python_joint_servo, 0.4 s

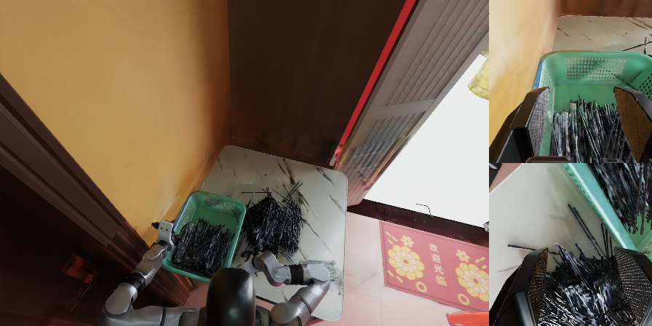R joints -64 -56 57 -53 -9 57 64, 220 -31 158, 26 40 -88, 74 50 45, 50. L joints -21 118 -40 -24 -106 -15 -3, 332 234 248, 90 -25 -35, -26 -96 1, 49. Camera -56 -18 1102, 64 0 -77, 2 -100 1
right.servo_j([-1.121, -0.972, 0.994, -0.926, -0.153, 0.998, 1.118])
right.gripper.move(0.050)
left.servo_j([-0.359, 2.065, -0.693, -0.427, -1.847, -0.261, -0.044])
left.gripper.move(0.049)

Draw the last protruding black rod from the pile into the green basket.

finish()
